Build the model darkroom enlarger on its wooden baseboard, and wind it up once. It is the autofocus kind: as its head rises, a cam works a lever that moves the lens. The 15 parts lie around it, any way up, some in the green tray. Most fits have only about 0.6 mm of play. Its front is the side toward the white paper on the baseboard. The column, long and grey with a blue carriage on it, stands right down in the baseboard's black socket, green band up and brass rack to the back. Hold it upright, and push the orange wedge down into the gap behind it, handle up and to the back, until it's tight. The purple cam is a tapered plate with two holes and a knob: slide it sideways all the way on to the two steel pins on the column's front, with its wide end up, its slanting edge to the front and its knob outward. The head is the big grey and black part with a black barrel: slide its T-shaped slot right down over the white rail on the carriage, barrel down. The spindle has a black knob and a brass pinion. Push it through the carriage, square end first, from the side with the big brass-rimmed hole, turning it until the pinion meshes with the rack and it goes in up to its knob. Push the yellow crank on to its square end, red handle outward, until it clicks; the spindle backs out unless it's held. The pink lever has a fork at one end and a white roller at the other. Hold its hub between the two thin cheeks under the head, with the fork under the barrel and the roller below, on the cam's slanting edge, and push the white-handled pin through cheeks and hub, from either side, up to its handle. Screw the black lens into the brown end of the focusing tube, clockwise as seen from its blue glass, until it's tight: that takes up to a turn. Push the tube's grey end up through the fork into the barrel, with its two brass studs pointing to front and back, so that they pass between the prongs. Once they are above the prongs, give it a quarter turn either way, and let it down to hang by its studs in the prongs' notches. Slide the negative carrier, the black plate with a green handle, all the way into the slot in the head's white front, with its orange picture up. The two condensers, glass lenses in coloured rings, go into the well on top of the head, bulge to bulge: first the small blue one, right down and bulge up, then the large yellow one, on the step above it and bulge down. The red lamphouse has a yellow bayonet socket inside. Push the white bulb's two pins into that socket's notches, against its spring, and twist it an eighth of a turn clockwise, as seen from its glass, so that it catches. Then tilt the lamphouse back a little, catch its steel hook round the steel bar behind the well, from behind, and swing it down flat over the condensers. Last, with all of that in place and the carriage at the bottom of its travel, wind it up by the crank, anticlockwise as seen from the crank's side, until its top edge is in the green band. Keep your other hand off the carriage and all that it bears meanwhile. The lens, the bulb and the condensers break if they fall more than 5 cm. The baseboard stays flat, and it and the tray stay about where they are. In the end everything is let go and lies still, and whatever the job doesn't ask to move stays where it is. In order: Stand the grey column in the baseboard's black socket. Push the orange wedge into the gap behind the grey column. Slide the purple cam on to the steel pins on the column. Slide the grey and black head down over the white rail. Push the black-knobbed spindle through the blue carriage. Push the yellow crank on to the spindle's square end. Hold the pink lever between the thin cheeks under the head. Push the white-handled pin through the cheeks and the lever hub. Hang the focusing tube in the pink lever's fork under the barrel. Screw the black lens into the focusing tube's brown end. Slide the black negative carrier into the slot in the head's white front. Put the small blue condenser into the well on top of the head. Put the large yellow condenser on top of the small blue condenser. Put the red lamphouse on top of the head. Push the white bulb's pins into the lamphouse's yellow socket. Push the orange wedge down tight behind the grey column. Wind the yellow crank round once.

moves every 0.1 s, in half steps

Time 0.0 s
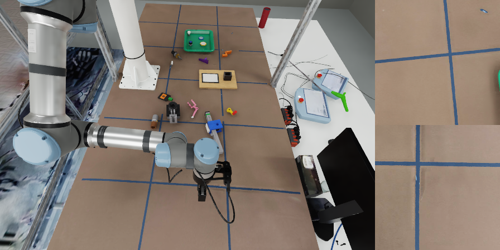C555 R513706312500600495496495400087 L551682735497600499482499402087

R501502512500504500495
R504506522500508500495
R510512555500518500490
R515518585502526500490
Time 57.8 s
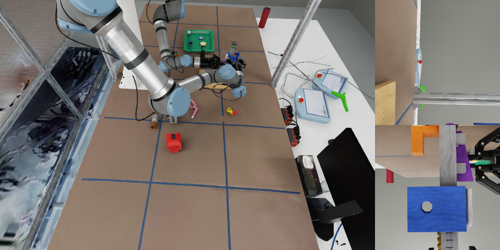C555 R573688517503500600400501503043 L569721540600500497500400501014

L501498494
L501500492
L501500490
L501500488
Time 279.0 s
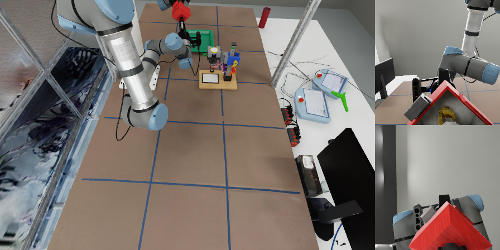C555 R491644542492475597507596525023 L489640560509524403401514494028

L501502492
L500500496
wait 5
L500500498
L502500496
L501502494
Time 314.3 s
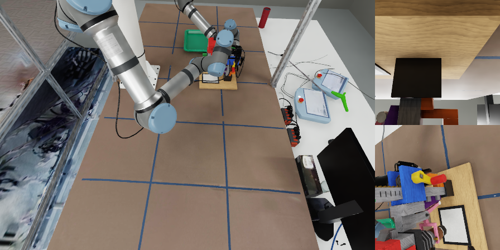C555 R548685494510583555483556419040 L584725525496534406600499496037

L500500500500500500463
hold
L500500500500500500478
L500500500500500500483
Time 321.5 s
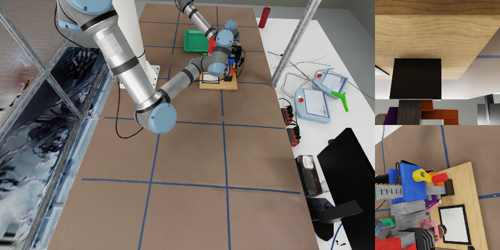C555 R548685494510583555483556419040 L585725523496534406600499495017

L498508502
L498508504
L500500500
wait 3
L500498502
L498488502
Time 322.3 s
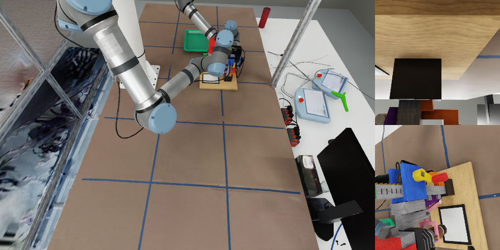C555 R548685494510583555483556419040 L585725523496534406600499496017

L498488502
L498488502
L500490502
L502490500
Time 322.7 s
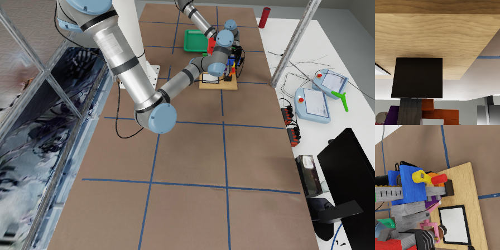C555 R548685494510583555483556419040 L584725524496535406600500496017

L504492500
L506492499
L506494499
L506496499
L506496499
L506496499
L504498500
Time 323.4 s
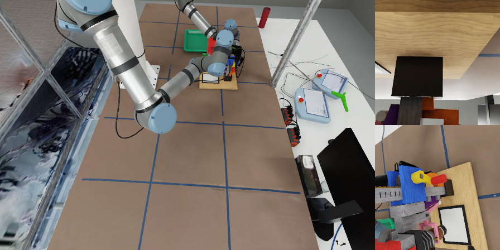C555 R548685494510583555483556419040 L584724524496535406600500495017

L504498498
L504498498
hold
hold
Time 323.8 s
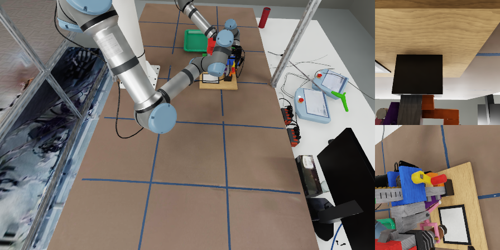C555 R548685494510583555483556419040 L584724524496534406600499495017

hold
L502502500
L502504500
L502506500
L500508500
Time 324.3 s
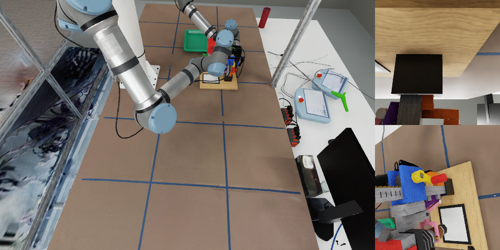C555 R548685494510583555483556419040 L585724523496534406600499496017

L498508500
L498508502
L496508502
L496508502
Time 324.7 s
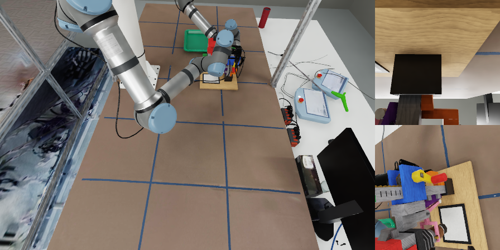C555 R548685494510583555483556419040 L585724523496534406600499496017

L494508503
L494508503
L494508503
L494508503
L494508503
L494508503
L494508503
L494506503
L494506503
L496504502
L498502500500500500490
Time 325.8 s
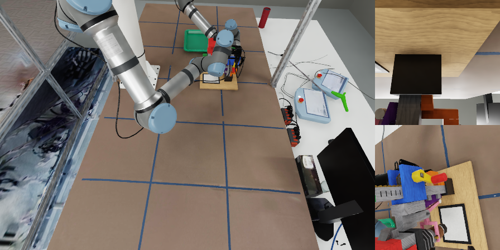C555 R548685494510583555483556419040 L586724523497534406600499496017

L502502500
L504500498
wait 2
L502498500498500498517
L502498500498500498517
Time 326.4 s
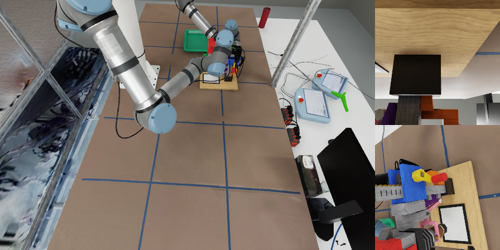C555 R548685494510583555483556419040 L586724523497534406600499496017

L500498500498500498517
L500498500498500500517
L500500500500500500509
hold
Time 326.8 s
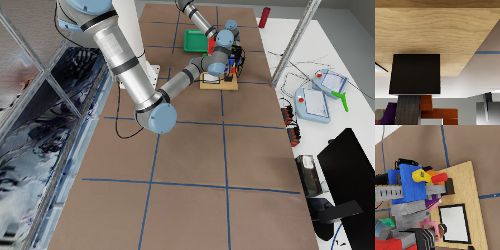C555 R548685494510583555483556419040 L586724523497534406600498496034

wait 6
L501496506
L501494512
L501486532
L504482552
L505476568
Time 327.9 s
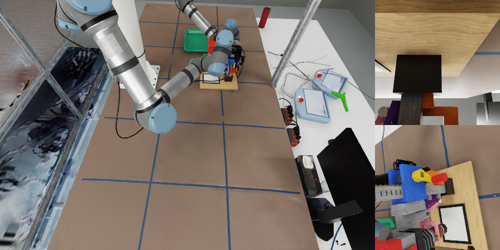C555 R548685494510583555483556419040 L586723526497534406600498496034

L506472576
L505476568
L504480558
L505486542
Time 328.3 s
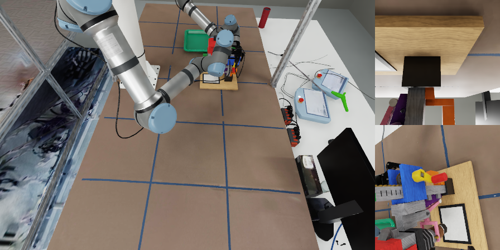C555 R548685494510583555483556419040 L586720533497534406600498496034

L503490528
L502494518
L503496510
L503498508
